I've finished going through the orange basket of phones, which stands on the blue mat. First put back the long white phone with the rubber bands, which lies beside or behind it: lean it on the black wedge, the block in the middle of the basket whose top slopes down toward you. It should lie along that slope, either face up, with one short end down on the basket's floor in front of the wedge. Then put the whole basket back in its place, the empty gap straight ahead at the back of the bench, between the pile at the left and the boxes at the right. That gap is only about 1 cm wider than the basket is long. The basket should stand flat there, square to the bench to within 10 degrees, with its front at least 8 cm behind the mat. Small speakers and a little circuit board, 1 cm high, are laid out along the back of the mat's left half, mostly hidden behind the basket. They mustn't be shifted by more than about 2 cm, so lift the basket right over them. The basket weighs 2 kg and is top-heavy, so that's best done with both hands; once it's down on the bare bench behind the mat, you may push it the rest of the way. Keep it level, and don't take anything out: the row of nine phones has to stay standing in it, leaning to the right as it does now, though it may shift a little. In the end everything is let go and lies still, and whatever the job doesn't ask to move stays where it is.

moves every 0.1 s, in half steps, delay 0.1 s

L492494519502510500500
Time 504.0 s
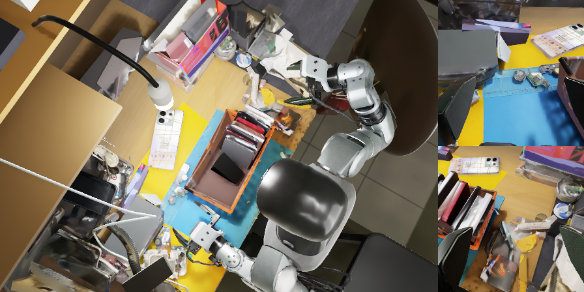C579 R537742334419558507513506599082e592737303 L472768255429533562564496576082e543748202

L484488540504518501500
L479490559504530501500
L476496565500534498500
L481504547498526498500
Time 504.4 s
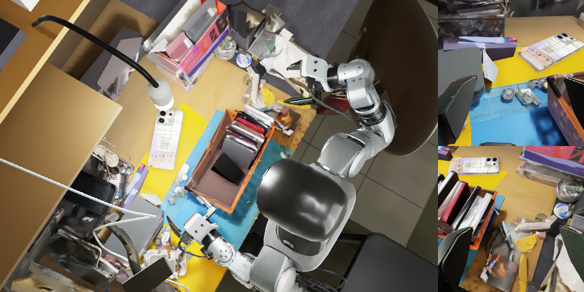C579 R537742334419558507513506599082e592737303 L469764263436529571574496567082e535752203

L481508547495528495500
L479512555491532496500
L482508543491526496500
L486520544487524495500
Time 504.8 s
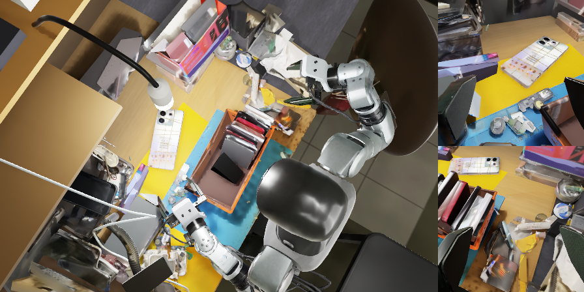C579 R537742334419558507513506599082e592737303 L465763274450530581585498553082e521756207

L483520556485530495500
L483516546486524497500
L487524546482522497500
L487526557478526498500
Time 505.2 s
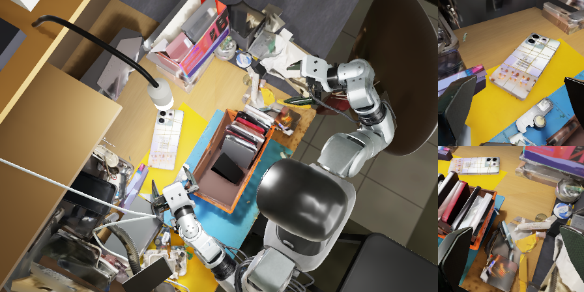C579 R537742334419558507513506599082e592737303 L462765283464537586592500539082e508756212

L483518546482520501500
L487528538478520500500
L488530544475522501500
L484530554472530507500
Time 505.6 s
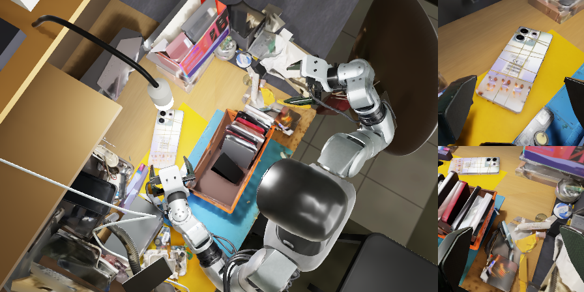C579 R537742334419558507513506599082e592737303 L461768293477546586597504524082e499754218

L485536546470530507500
L487526524481520505500
L488522520483518505500
L488516520484520507500
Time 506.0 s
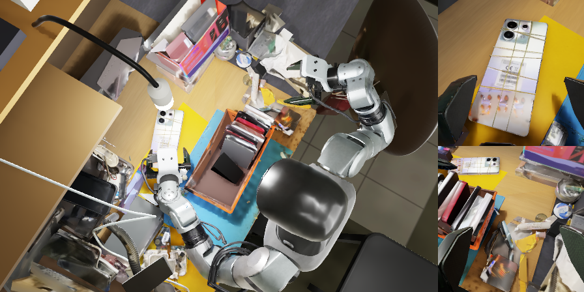C579 R537742334419558507513506599082e592737303 L461774300491558581600508506082e490749226

L483510523486520510500
L486512518491516506500
L489510516495510505500
L487504516497508506500
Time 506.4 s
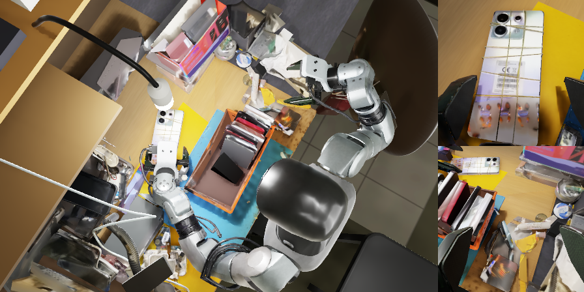C579 R537742334419558507513506599082e592737303 L460778303498564577599511493082e487745230

L487500516497508506500
L487498516499508506500
L487498516499508504500
L487496514499506504500
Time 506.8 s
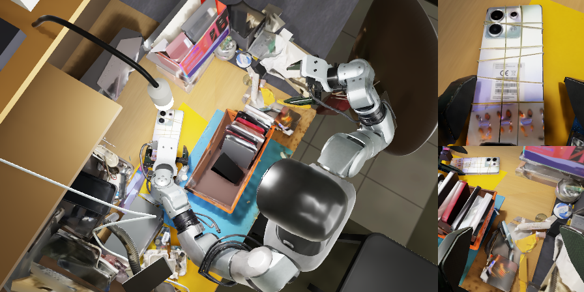C579 R537742334419558507513506599082e592737303 L460781305502566575598512487082e486744233

L486490510
L489488506
L488484508
L488482508
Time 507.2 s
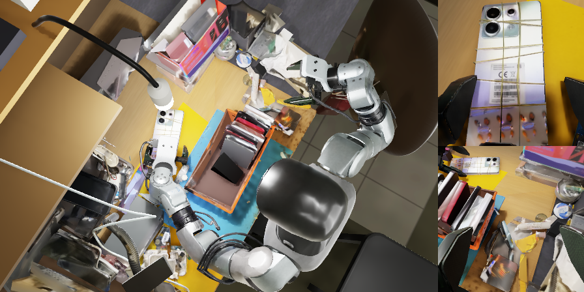C579 R537742334419558507513506599082e592737303 L460782306504568574598512485082e486743235

L488482508
L488482508
L489486504
L491492502
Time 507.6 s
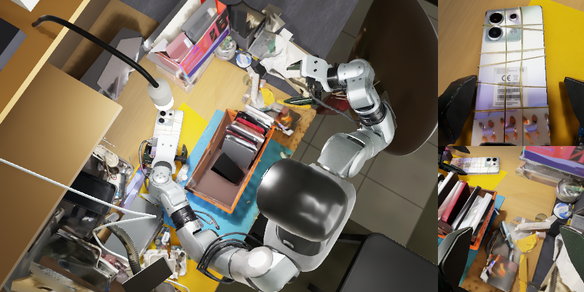C579 R537742334419558507513506599082e592737303 L459781307503567574598513484082e485743236

L496496501
hold
hold
hold
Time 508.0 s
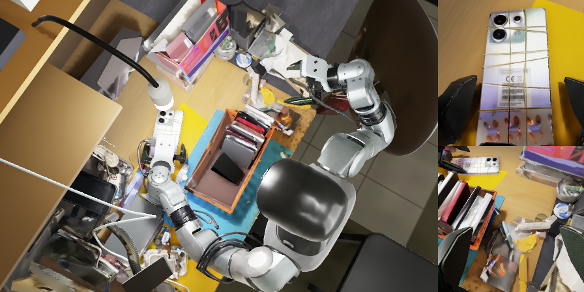C579 R537742334419558507513506599082e592737303 L459780307502567574598513485082e485742236

L497506504498500502500
L495516507494500501500
L495524505491500502500
L498528502489500502500
L498524500491500502500
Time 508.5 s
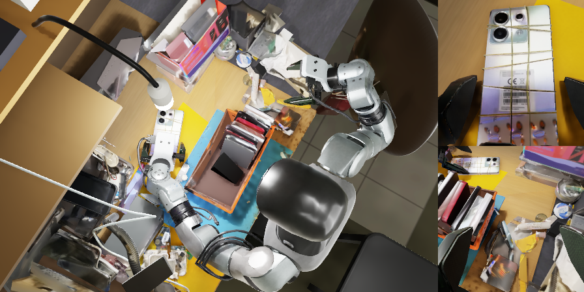C579 R537742334419558507513506599082e592737303 L458782308502569572598513485082e485742239

L496518499494500501500
L492512499
L487508502496500497500
L491508502496500489500
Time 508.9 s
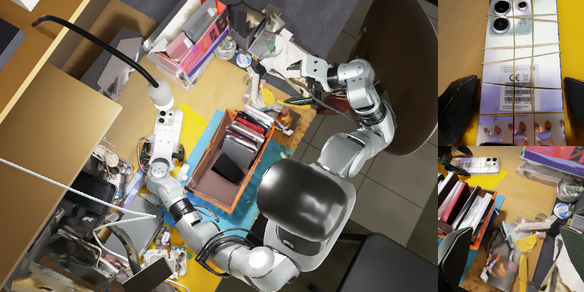C579 R537742334419558507513506599082e592737303 L457785308501571570598513485082e485740241

L496512499495500483500
L501516494495498481500
L503514493495498481500
L505510493496500487500
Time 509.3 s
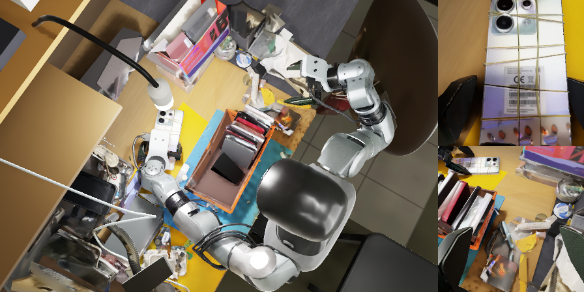C579 R537742334419558507513506599082e592737303 L456786309507573568599505484082e485736247

L503508494500500492500
L501506494
hold
hold
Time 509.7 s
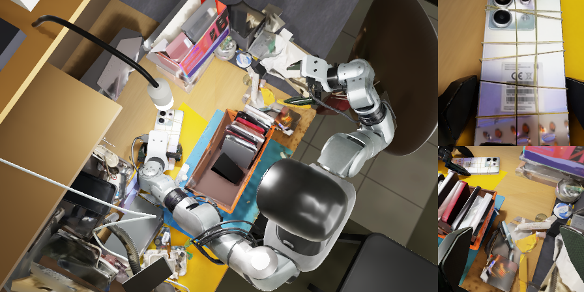C579 R537742334419558507513506599082e592737303 L456787308511572568599500485082e485733250

hold
hold
L500502500498500500460
L500502500498500500460
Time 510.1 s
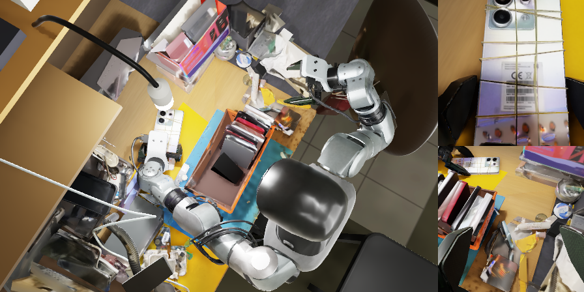C579 R537742334419558507513506599082e592737303 L457787308511572568599500485079e485733250

L498502500498500502460
L500502498498500500460
L498502498500500500460
L505486495498502502490
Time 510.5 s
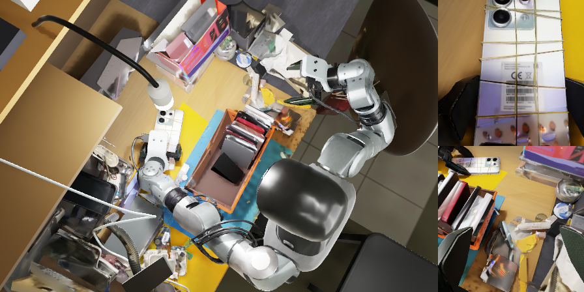C579 R537742334419558507513506599082e592737303 L457787308511572568599500485076e485733250

L512470492495504503490
L533432486486510512490
L549398487478514518490
L547388487476518528490
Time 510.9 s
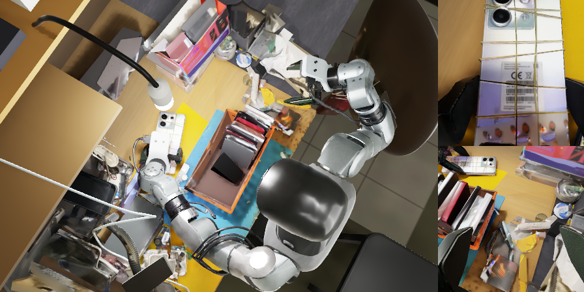C579 R537742334419558507513506599082e592737303 L459782305509578562598502483076e483737242

L540400483474518530490
L516438489484510521490
L505470495494504511490
L498490500
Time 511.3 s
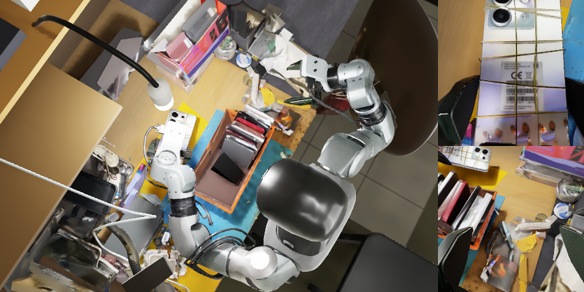C579 R537742334419558507513506599082e592737303 L465768302504587550595512473076e479732240

L493488505
L493488505
L491488504
L493488505
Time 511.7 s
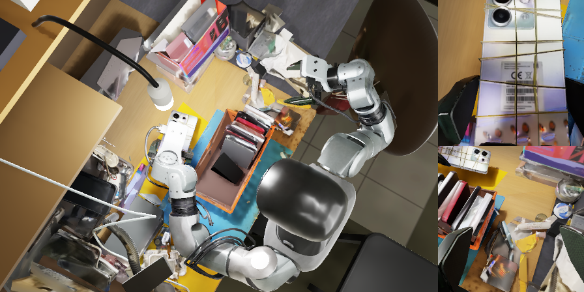C579 R537742334419558507513506599082e592737303 L465768302503587549595512472076e479732240

L495490503
L497494504
L498496502
hold
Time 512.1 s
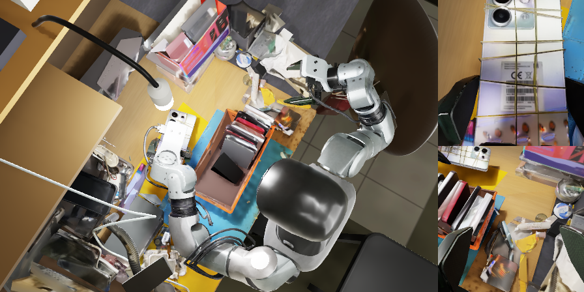C579 R537742334419558507513506599082e592737303 L465767302503586550595513473076e479732240

hold
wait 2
L504476491490508510490
L509450483480516521490
L514438478474524528490
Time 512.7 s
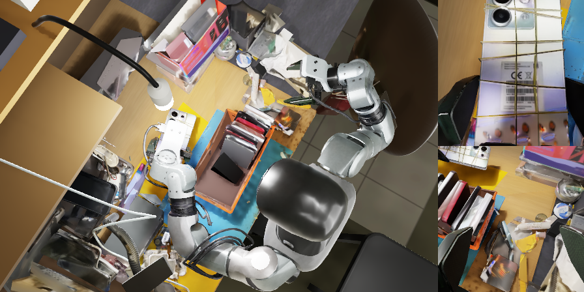C579 R537742334419558507513506599082e592737303 L465763302501587549594516470076e478729240

L519444473473526525490
L516452468474530521490
L517454466476532520490
L518460467480538519490
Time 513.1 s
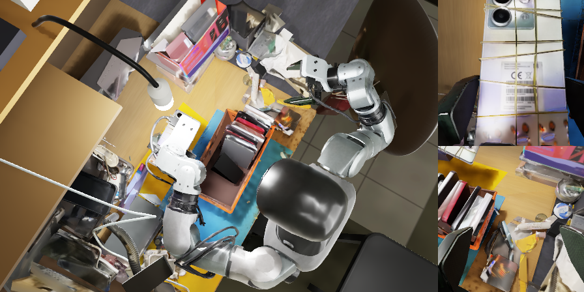C579 R537742334419558507513506599082e592737303 L467751298493593537583526451076e475717241

L522462470483540515490
L524468470486544512490
L526470470488544510490e496454469
L530478471490546508490e496458465
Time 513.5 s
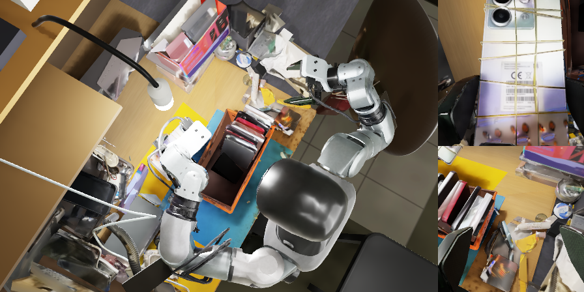C579 R537742334419558507513506599082e592737303 L470743293491595530566528430076e474709237

L533482474491546504490
L537494476491546502490
L534494480493546503490
L534496482495546503490
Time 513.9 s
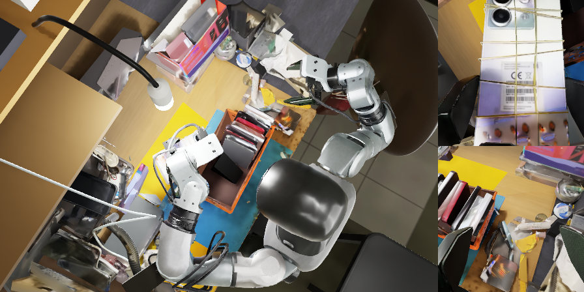C579 R537742334419558507513506599082e592737303 L475739288495596528542527413076e473703231

L534496484497546504490e502478478
L533504486495544505490e503476482
L535512488493544505490
L536522491491544504490
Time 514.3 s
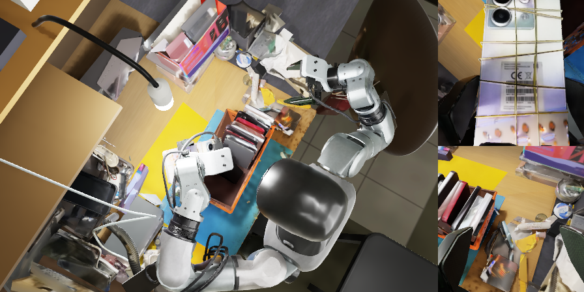C579 R537742334419558507513506599082e592737303 L481738285497596527514527405076e474700228

L532520494491544506490
L529526495488542508490
L527530499488542510490e505490519
L526536503486540512490e505486527
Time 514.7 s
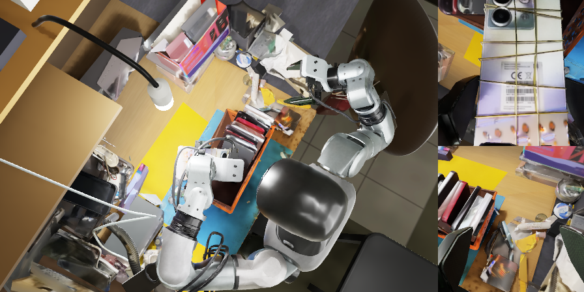C579 R537742334419558507513506599082e592737303 L487741284499598521486521403076e474700229

L526538505485538513490
L521544506484532511490
L511538508485524513490
L506534509488518512490
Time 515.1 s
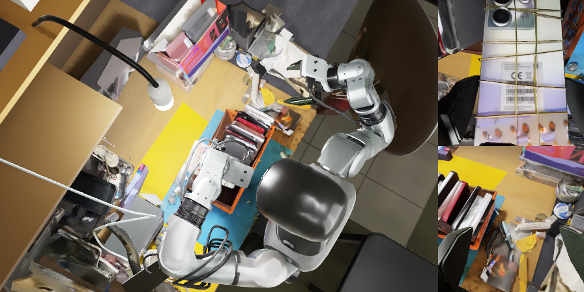C579 R537742334419558507513506599082e592737303 L492747285495599514460510409076e475698235

L501524506490510508490e510486524
L499518504495504505490e509484516
L502520500496502501490
L506526499494500499490
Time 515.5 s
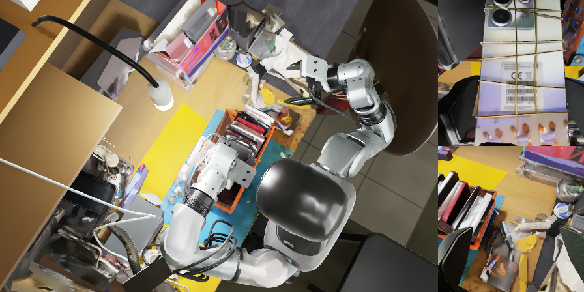C579 R537742334419558507513506599082e592737303 L493750286489599510452504413076e476696240

L506522501494502501490
L504522501494502501490
L500522502496500501490
L500516502e504494509
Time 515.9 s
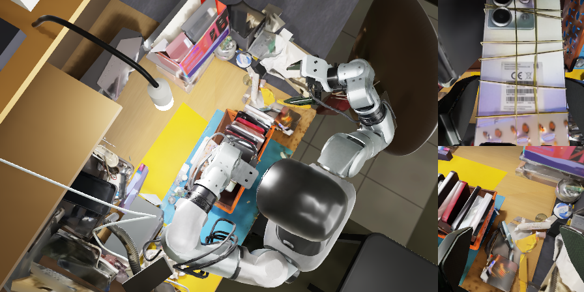C579 R537742334419558507513506599082e592737303 L494753286488599508448500415076e477697242

L498510502e505492505
L498506500
L500508498497494495490
L498506500
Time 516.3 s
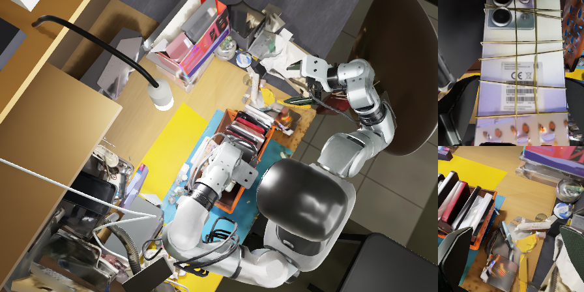C579 R537742334419558507513506599082e592737303 L494755286487599508447500415076e478696243

L500504500
L500504500
hold
hold
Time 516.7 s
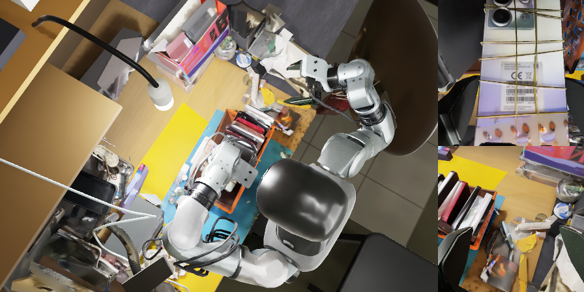C579 R537742334419558507513506599082e592737303 L494755286488599507449499414076e478696243

hold
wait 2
L493502503
L487504506
L483510505
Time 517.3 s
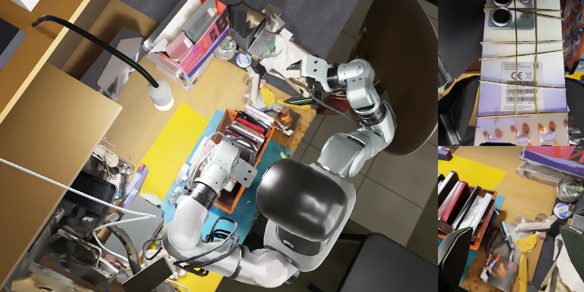C579 R537742334419558507513506599082e592737303 L493755286488599506450500413076e477697243

L483516505
L496524497
L509528494
L512526490
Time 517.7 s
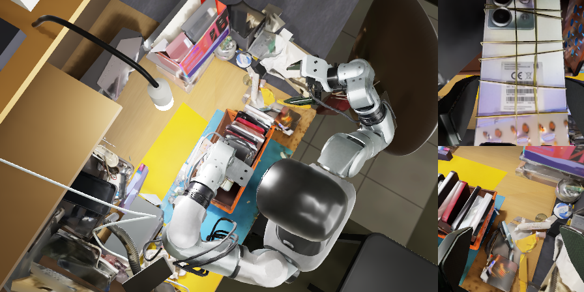C579 R537742334419558507513506599082e592737303 L492758287490599506450500414076e477698243

L512522490
L510520492
L510520492
L507516493
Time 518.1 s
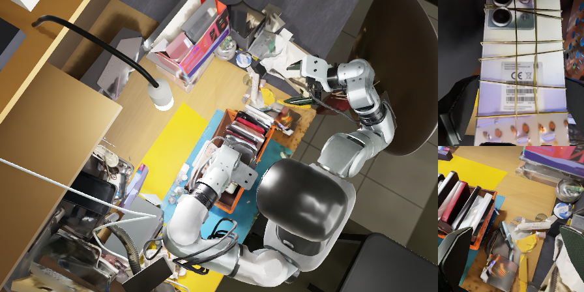C579 R537742334419558507513506599082e592737303 L495762285489599506449500414076e477700244

L505514495
L505514495
L505516493
L503514493
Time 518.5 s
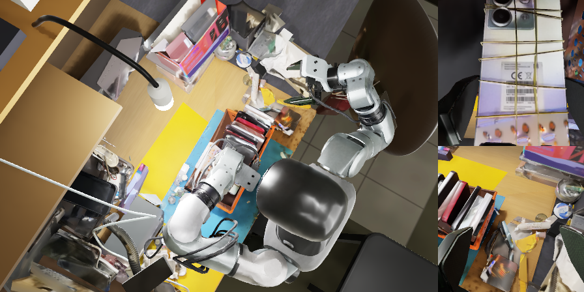C579 R537742334419558507513506599082e592737303 L497764285489599507449500414076e477701245

L501510494
L499510494
L499508494
L499508494
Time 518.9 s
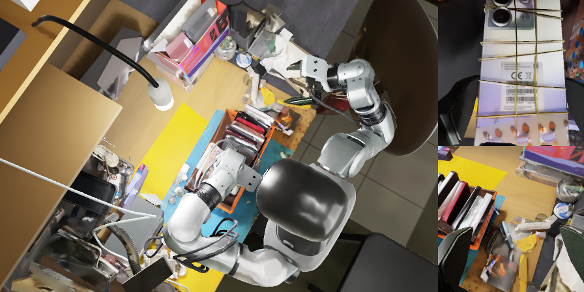C579 R537742334419558507513506599082e592737303 L497765285489599508449501414076e477701245

L499508494
L499508494
L499508494
L499508494
L499508494
L499508494
L499508494
L499508494
L499508494
R500500500500500500460 L499508494500500502514
R500500500500500500460 L499508494500500502507
R500500500500500500460 L499508494498500500505
R500500500500500500467
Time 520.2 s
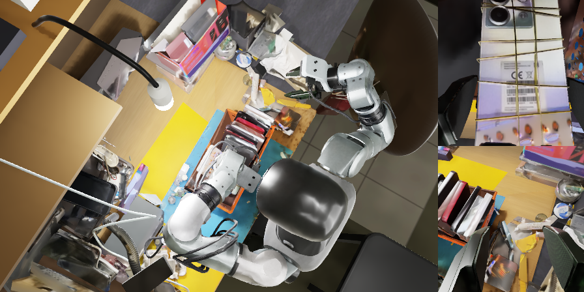C579 R537742334419558507513506599043e592737303 L497766284488599507450500413081e477702245

R500500500500500500479
R500500500500500500492
hold
hold
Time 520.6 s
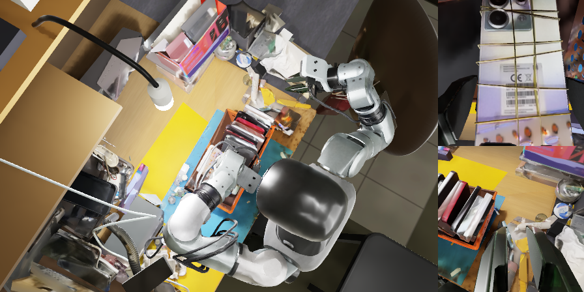C579 R537742334419558507513506599016e592737303 L497766284489599507450500414081e477702245

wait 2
L500492500
L500484498
L502474498
L505468497
Re515486495 L507472497
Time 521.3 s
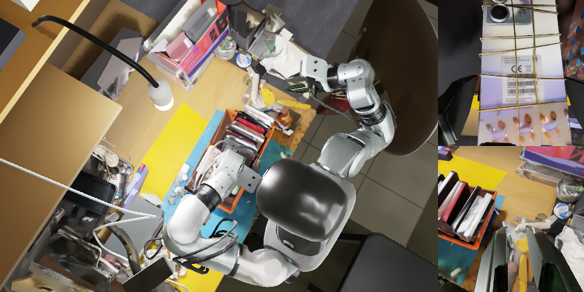C579 R537742334419558507513506599016e593737303 L497763284488599508450500414081e477701244

Re518482493 L505476493500490498500
L504478491503480496500
R498496502 L499476486503468496500
L495476483505460495500
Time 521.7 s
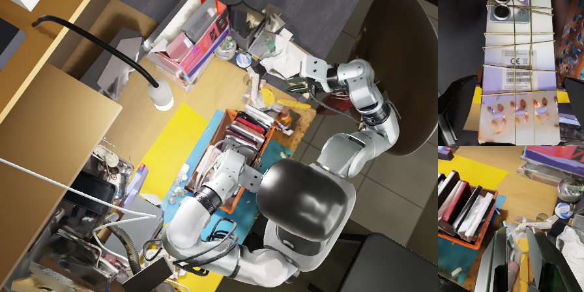C579 R537742334419558506513507599016e594735303 L497759283488599508456502410081e477698243

L493476482505456493500
Re515482495 L492476480507454493500
Re517482495 L491476482510456492500
L491476482510456492500
